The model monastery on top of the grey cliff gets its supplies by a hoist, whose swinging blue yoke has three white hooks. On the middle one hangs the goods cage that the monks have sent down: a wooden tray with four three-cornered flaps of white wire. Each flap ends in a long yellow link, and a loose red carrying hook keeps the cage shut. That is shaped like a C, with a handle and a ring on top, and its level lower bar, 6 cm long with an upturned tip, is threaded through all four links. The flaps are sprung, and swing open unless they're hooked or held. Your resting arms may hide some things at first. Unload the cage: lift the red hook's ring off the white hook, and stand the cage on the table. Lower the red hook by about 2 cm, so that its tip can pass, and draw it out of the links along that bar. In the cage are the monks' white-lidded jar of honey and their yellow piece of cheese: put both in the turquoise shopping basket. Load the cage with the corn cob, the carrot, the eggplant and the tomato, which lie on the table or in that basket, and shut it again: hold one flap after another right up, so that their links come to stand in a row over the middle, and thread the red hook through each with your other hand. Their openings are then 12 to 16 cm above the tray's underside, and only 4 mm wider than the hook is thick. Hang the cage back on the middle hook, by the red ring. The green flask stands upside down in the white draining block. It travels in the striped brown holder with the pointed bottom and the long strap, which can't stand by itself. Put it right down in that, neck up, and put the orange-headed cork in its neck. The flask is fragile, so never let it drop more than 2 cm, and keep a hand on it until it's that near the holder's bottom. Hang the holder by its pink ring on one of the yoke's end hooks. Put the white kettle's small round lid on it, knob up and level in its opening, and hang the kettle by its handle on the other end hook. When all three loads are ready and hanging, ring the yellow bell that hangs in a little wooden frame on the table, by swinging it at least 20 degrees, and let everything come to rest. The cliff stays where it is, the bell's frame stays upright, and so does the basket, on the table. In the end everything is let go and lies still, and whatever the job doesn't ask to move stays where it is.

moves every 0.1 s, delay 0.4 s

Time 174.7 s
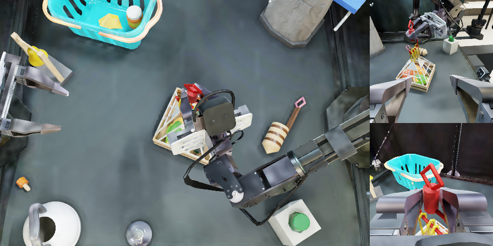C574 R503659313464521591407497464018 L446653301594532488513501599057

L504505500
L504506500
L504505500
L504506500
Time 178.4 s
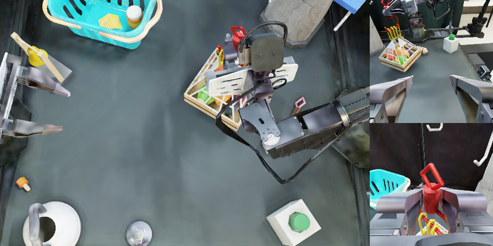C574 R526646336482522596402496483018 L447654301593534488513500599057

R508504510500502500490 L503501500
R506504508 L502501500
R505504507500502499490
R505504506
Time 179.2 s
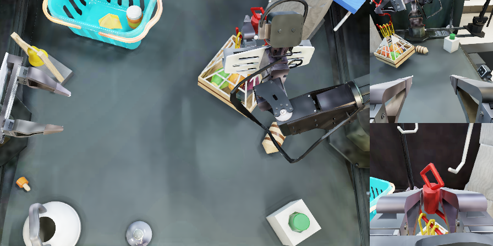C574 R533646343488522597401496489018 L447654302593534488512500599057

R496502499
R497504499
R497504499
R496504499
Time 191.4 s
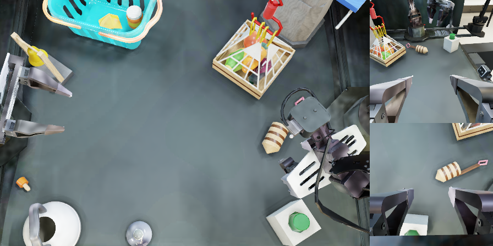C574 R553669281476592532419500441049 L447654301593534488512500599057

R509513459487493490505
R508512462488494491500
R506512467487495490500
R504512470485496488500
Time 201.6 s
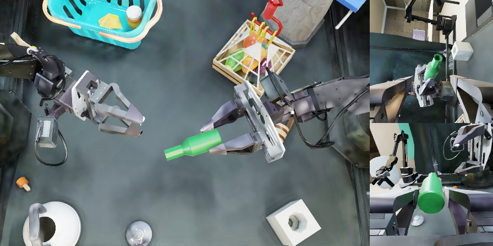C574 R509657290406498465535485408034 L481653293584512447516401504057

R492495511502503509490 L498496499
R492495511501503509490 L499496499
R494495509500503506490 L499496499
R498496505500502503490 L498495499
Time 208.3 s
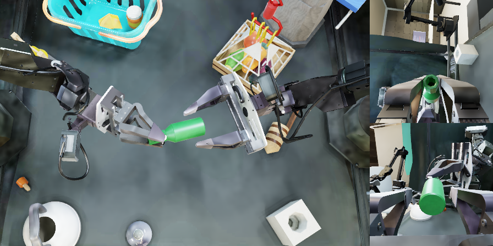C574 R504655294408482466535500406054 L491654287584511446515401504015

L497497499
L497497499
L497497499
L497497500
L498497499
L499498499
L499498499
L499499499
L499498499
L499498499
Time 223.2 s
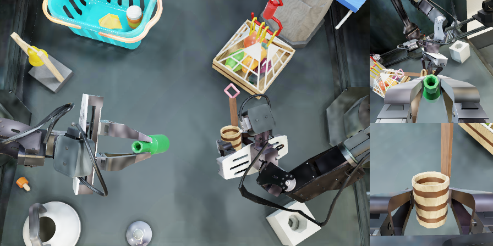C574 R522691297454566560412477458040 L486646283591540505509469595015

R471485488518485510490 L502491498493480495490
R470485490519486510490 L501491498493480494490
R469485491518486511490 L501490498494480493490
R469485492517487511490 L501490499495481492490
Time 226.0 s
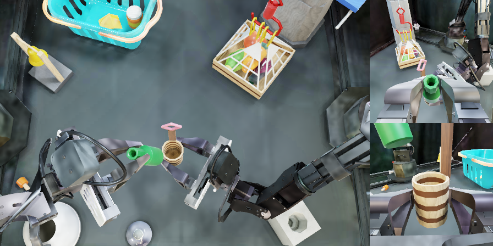C574 R492680289413505549450494413040 L483645282580539546450500587015

R502498500 L502493502
R501498500 L502493502
L502493502
L502493502
L502494501
L501496500
L501496500
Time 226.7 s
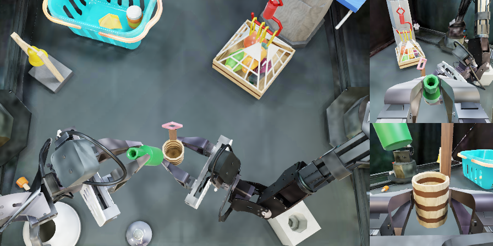C574 R492680289413505549450494413040 L483645282580538546450500587015

L501497500
L501497500
L513496506502500498490
L525495513503500497490
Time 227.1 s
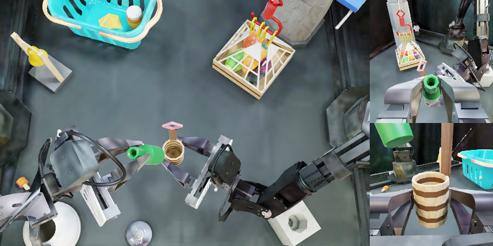C574 R492680289413505549450494413040 L484644282580537546450500587015

L529502517
L526507517501499500490
L514516511501500502490
L506523506501500503490
L501518504
L500517503
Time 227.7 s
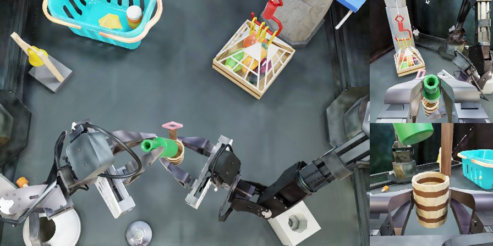C574 R492680289413505549450494413040 L491644286581535547450499587015

L500518503
L500520503
L500519503
L500516503
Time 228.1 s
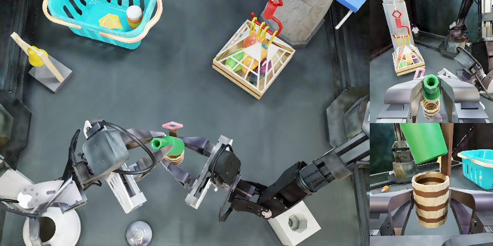C574 R492680289413505549451494413040 L492649286581536547451499587015

L499514503
L499513502
L499514501
L499514502
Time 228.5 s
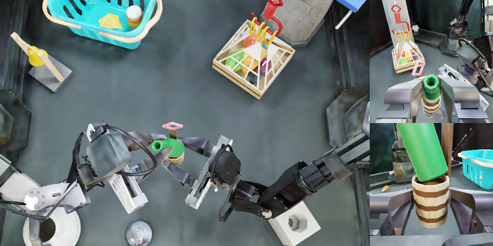C574 R492680289413505549451494413040 L492654286581536547450499587015

L498512500499500502490
L496509499498500503490
R499498500 L497510499498500503490
R499499501 L497509499499500503490
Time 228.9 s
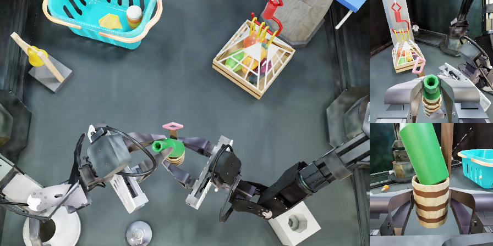C574 R492680289413505549450494413040 L492655287581535547450499587015

R499499501 L498508500
L498508499
R499498501 L498509500
R499498501 L498508500
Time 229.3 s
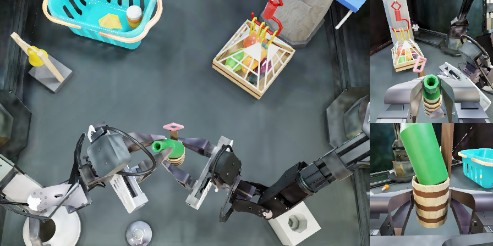C574 R492680289413506549451494413040 L492655287581535547450500587015

L498508499
R499498501 L498508499
R499498499 L498508499
L498508499
L498508500
L498508500
L498507500
L498498499500500500490
L498489497500500499490
L501492501497500502490
L503495503495500506490
R501503502 L506498505494500508490
R501503501 L507499506494499509490
R501503502 L508501505494499509490
R501503502 L509504504495499509490
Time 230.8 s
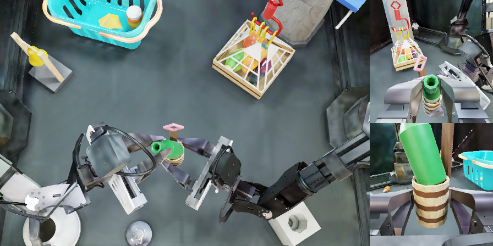C574 R492679288413504549451494413040 L492655286580540546451500587015

R501503501 L509504503495499509490
R501503502 L508503503495500508490
R501503502 L507503505495499508490
R501503502 L507502505495499508490
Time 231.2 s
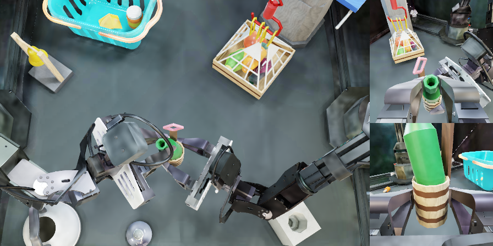C574 R492679288413504549451494413040 L494656287574552543450500587015

R501503501 L506506505496499506490
R501503502 L505510504497500504490
R501504502 L503513505500500502490
R501503501 L502517506
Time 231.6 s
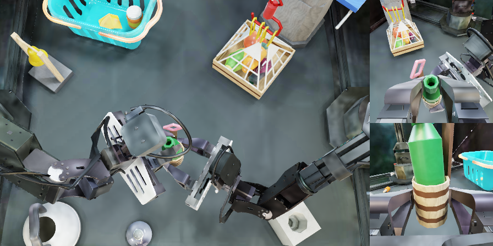C574 R492679288413504549451494413040 L496657288568562539450499587015

R501502500 L501521504
R501503501 L501518504
R501503501 L501513504
R501503500 L501513504
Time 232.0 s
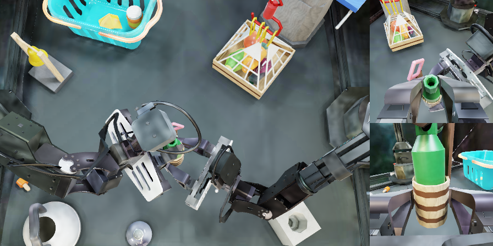C574 R492679289413504549451494413040 L497661289566565538451499587015

R500502500 L500515504
L500516504
L500515504
L499509501
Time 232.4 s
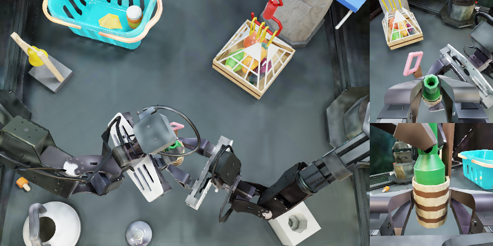C574 R492679289413505549451494413040 L497664289567564538451499587015

L499502501500499501490
hold
hold
R501502500
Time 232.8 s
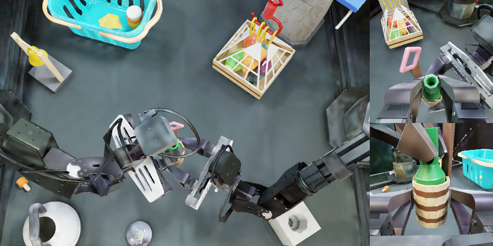C574 R492680289413505549451494413040 L497667289567564538451499587015

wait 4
L500501500500500500518
L500501500499500500518
L500501500500500500514
R500501498 L501500502
R501501498 L501500503
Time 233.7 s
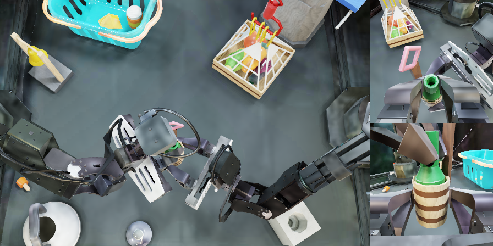C574 R492679289413505549451494413040 L497667289566564538451499587017

R500500498 L500500502
R500500497 L501499503
R500500497 L501499502
R500501497 L501499502
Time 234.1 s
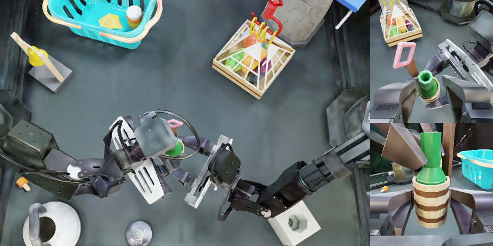C574 R492680290413505550450494414040 L497668288566565538451499587031

L500499503
L501499502
R500500497 L501499503
L501499503
L501499502
L501499502
R500500498 L501499502
L501499503
L500499502
R500500498 L500499502
R500500498 L501499503
R500500497 L500499502
L501499503
hold
R500500498 L492492497
R500500498 L483484492499500500500
L473478488
L466474485
R499500504 L464476482
R499500506 L462489485501507505500
R500500506 L461502489501511510500
R500500506 L461513493502514513500
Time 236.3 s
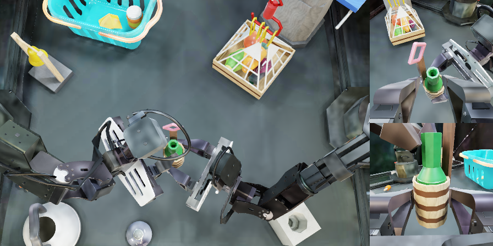C574 R492680288412505548452494413040 L490662286565565539449499586031

R499500506 L460518494501515513500
R499500505 L469515493500512509500
R499500506 L469516493500512509500
R500500506 L465520495500514510500
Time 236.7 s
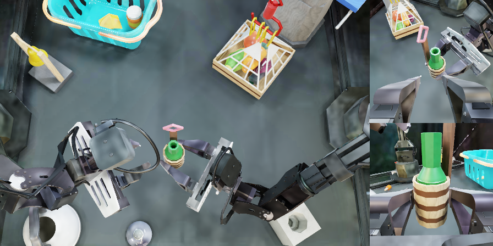C574 R492680288412505548452494413040 L478660283563570534458493591031

R499500505 L469518495500512509500
R499500506 L468518495500513509500
R500500506 L465520494500515510500
R500500506 L470518495500513508500
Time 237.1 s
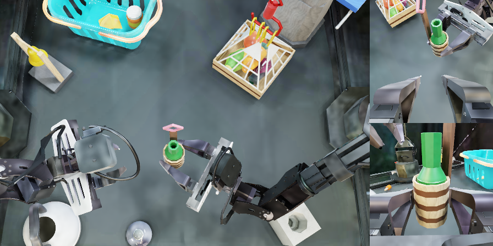C574 R492680288412505548452494413040 L467666282558577526473488595031

R499500506 L468519494499513508500
R500500506 L464522495499515509500
R499500506 L468519495499513508500
R499500506 L468520495499513508505
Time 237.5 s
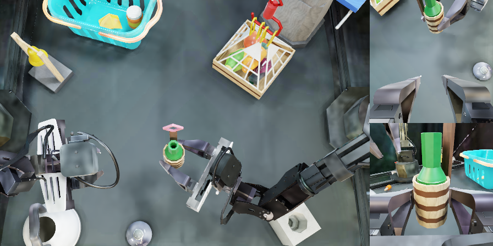C574 R492680288412505548452494413040 L457671281553583519488485598031

R500500506 L464522494499515509505
R499500506 L468520494499514508500
R499500506 L468520495499514507500
R499500506 L464523495499516508500
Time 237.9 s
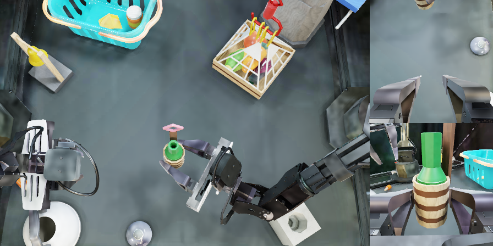C574 R492680288412505548452494413040 L447677281548587511504486599033

R500500505 L469520495499514507500
R500500506 L467520496499514507500
R500500505 L463523496498516507500
R499500505 L469520496498514506500
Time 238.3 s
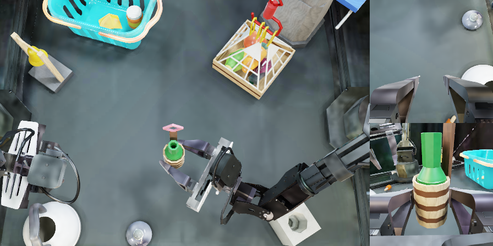C574 R492680288412505548452494413040 L436683280542591503522487597036

R500501506 L468521496498515507500
R499500505 L465523496499517507500
R499500505 L470519496499513506500
R500500505 L469520496498515506500
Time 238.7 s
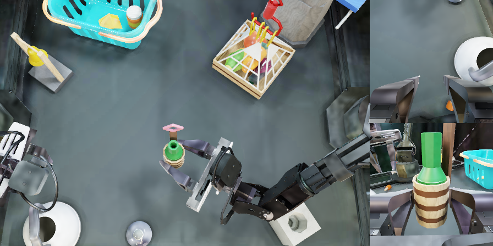C574 R492680288412505548452494413040 L426688279536593495538491592036

R500500505 L466522497497518507500
R499500504 L473518497498513506500
R499501504 L480516498499512506500
R499500504 L484515499499514505500
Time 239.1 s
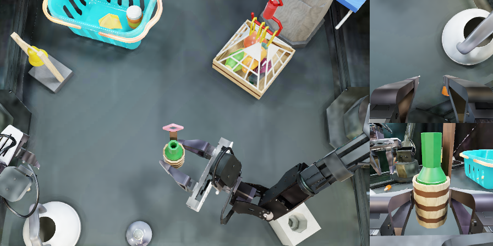C574 R492680288412505548452494413040 L416694279529595488554494584036

R499500504 L485521500500510504500
R500500505 L487524501501504503500
R500500504 L488523501501502503500
R500500503 L489521501502502502500
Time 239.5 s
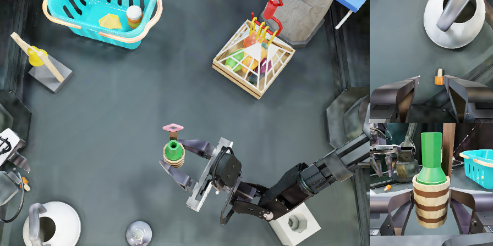C574 R492680288412505548452494413040 L409698278521596481569499572036

R500500503 L491518501
R500499502 L491516501502501502500
R499500502 L492515501502501502500
R499500502 L492514501
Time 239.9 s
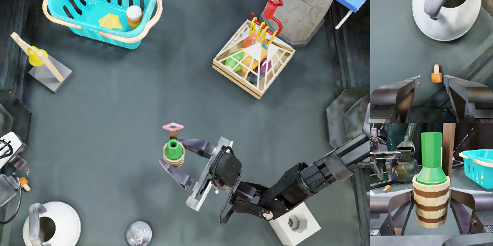C574 R492680288413505548451494413040 L407704278520596481571499570036

R499499503 L493511501
R500500502 L494506499500500502500
R500499502 L496502497
R500500503 L496502498
